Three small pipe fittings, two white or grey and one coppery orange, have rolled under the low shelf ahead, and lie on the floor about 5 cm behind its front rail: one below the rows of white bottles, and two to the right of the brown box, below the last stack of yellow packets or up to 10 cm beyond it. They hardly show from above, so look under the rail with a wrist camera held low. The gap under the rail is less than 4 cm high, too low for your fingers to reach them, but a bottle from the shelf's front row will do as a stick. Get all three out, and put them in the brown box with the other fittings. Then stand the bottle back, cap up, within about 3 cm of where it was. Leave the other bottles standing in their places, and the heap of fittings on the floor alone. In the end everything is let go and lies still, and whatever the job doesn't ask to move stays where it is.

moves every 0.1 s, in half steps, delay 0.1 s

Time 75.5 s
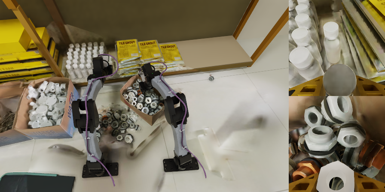C557 R500722411478590537590503544031 L438692437507548588600499493026

R503476539530508502490
R506474529522506499490
R503470523518504501490
R501466520518504501490
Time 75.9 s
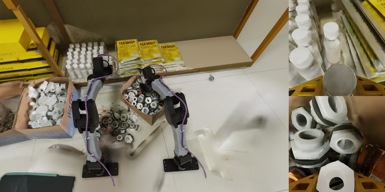C557 R500725413479588543591501542031 L438692437507548588600499493026

R501466520516504500490
R499464518516504500490
R498462516514502500490
R498462516514502500490
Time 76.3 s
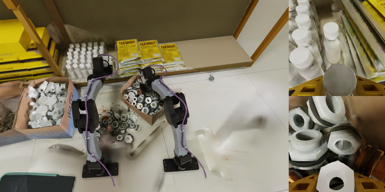C557 R501726413480587544591500541031 L438692437507548588600499493026

R498462516514502502490
R498464514514502502490
R498466512512502502490
R501472508508502501490
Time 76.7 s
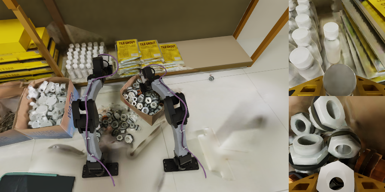C557 R500724415479586547591499541031 L438692437507548588600499493026

R505482505
R510492503
R508498503
R508498503
